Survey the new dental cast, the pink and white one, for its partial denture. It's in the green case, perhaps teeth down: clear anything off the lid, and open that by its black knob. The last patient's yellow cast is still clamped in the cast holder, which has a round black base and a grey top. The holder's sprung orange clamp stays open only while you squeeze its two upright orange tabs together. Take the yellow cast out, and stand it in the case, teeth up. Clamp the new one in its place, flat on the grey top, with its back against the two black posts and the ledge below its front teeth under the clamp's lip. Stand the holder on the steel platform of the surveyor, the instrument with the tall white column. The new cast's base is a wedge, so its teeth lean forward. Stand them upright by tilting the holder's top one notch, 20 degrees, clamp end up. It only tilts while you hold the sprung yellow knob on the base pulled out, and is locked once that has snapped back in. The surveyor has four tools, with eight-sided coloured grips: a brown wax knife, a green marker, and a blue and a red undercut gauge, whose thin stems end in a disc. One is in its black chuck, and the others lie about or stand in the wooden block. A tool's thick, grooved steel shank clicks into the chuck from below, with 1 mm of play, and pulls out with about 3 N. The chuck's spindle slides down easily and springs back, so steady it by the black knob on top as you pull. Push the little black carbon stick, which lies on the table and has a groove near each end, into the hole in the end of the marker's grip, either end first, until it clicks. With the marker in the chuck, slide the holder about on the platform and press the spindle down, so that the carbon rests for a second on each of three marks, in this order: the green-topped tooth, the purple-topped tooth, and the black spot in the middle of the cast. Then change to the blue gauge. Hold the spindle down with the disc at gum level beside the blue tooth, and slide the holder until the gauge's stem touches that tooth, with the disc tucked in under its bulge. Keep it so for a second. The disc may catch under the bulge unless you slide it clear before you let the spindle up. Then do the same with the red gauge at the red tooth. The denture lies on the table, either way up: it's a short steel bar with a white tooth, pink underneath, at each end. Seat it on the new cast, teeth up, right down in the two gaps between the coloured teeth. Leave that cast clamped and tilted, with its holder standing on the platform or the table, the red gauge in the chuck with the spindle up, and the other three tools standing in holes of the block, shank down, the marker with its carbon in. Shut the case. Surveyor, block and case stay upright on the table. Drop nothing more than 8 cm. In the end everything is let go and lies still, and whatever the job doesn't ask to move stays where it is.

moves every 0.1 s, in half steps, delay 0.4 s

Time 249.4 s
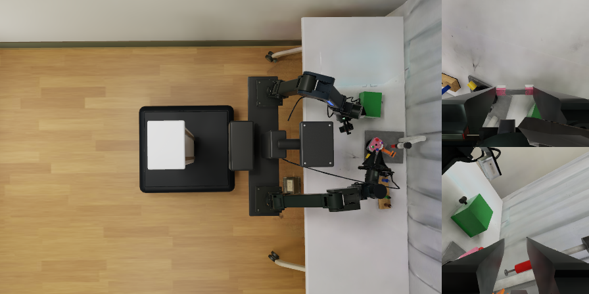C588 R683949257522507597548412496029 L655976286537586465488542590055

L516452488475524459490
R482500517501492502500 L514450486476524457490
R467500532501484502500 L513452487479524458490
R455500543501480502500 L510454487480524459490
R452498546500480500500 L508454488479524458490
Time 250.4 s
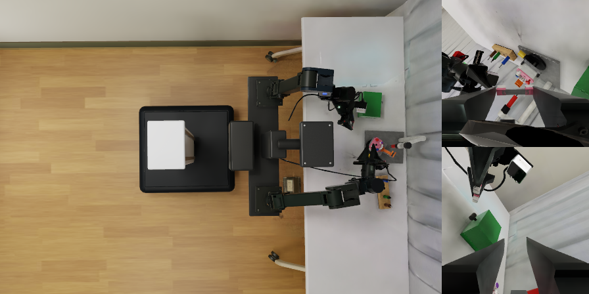C588 R675950264510507599549413501029 L660961284555540427541563566055

R481496521500492500500 L501468494491516469490
R483496521500494500500 L501470494492516471490
R483496521500494500500 L498470494492516471490
R490494513 L496476495494510479490
R493494511 L495486497497506490490
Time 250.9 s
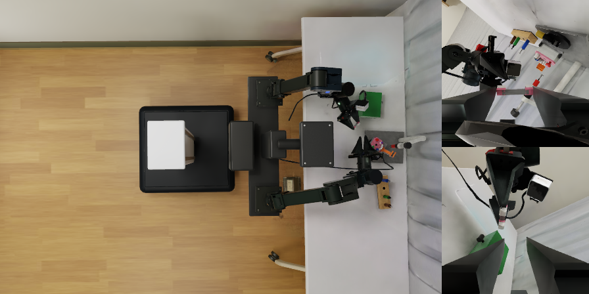C588 R666950272496507600548413508029 L662954283552518417564556553055

R492494512500496500500 L495492497499504496490
R491494515 L493496498
R491496515500496500500 L493496498
R491494515 L493496498
R495494509 L496498498
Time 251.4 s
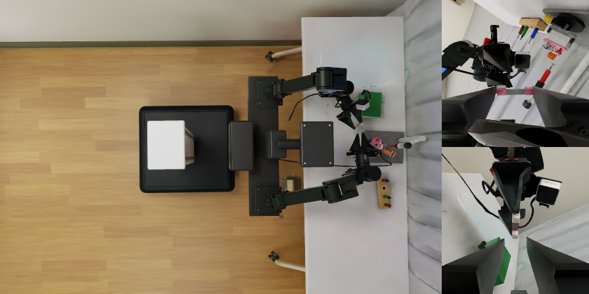C588 R663950276493507599548413509029 L662950283549508413574548547055

R499494506
R501494502
R501494502
R501494502
R501494502
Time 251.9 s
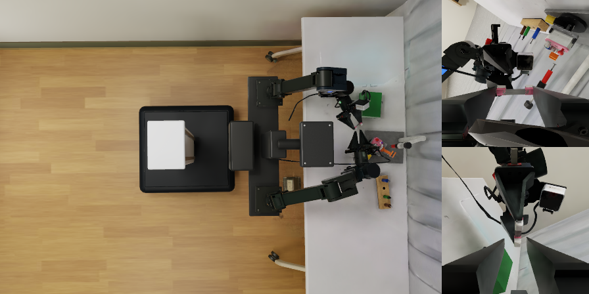C588 R661950278490507599548413511029 L662950282548507413575548545055

R501496502
hold
hold
hold
R499500508
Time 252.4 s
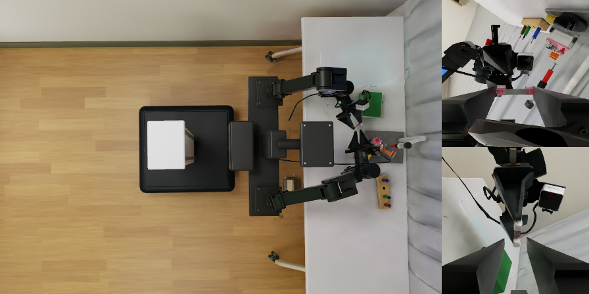C588 R661950278490507599548413511029 L662950282548507412576548545055

R500500516
R500500513
R503502513
R503504513
R501504514
R501504514
R503504513
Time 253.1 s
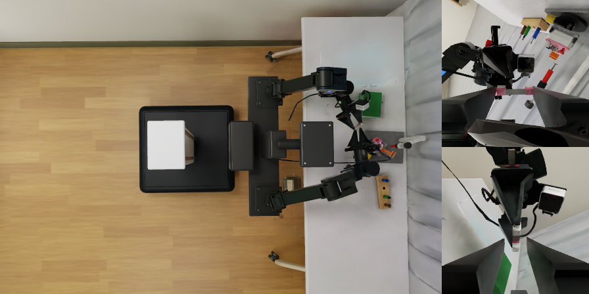C588 R661949280490507599548413511029 L662950282548507412576547545055

R503504513
R502504509
R502504503
R503504500500498500472
R503504500500498500472
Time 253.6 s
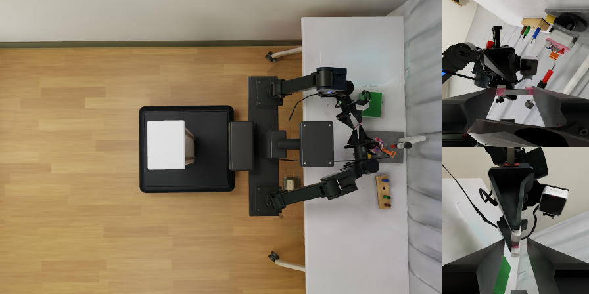C588 R661949284490507599548413511029 L662950282548507412576548545055

R502504499498498501485
R502504499500500500492
R502504499500500500492
R502502499500500500492
hold
